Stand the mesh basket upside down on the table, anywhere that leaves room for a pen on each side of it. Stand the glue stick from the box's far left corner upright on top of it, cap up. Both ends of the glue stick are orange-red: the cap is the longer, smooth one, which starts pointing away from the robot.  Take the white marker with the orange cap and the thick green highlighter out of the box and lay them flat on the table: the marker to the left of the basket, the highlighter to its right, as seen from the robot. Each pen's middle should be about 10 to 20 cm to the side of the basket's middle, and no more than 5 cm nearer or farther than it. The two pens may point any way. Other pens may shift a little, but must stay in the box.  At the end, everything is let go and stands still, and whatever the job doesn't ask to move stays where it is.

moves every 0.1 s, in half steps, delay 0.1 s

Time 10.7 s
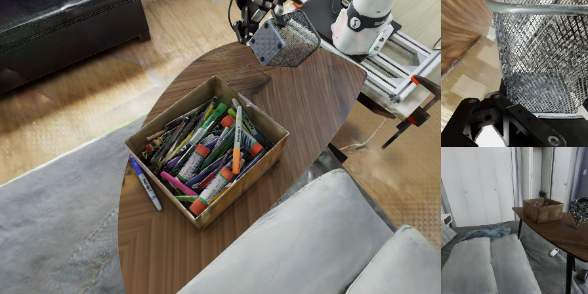C564 R523614369527511404555417506076e591524445

R556490475459476598490
R554492474457476597490
R550496473456478594490
R548498474456480590490
R537500477463484571490
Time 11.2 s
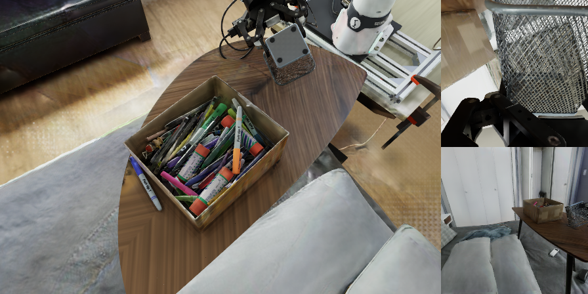C564 R532614365534507406590468530076e591524445

R526500481470488555490
R515498487479492532490
R507496490486494516490
R502496490490496507490
R502496490492496503490
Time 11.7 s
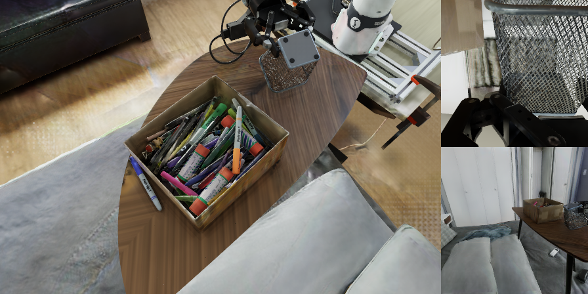C564 R536614364537506407593498537076e591524444

R502496492493496501490
R502496492496496500490
R500498491
R497500492
R496500494
